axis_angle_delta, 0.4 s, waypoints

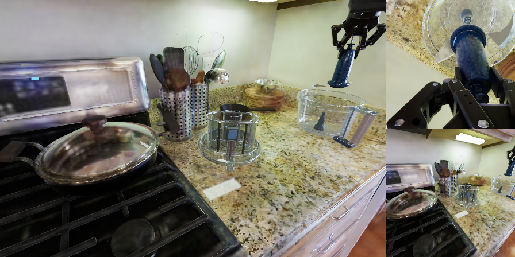R 543 -267 287, 15 -22 -96, 78 62 -2, 41. Camera 197 504 353, 79 -43 -45, -48 -88 0

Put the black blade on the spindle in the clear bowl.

position: 1.2 -0.2 -0.3; rotation: 0.57 -0.39 0.73 1.8; gripper: 0.1
